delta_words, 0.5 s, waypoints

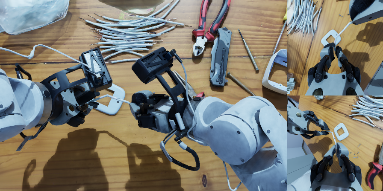R -19 810 131, -72 65 25, 66 53 53, 2. L -106 830 143, 50 85 18, 40 -5 -91, 2. Camera 902, 0 98 19, 100 0 0

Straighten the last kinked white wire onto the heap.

R right 12 down 3 away 8 tipaway 1 ccw 20 tipleft 3 close 2 L right 1 up 4 away 9 tipaway 12 cw 16 tipright 3 close 2
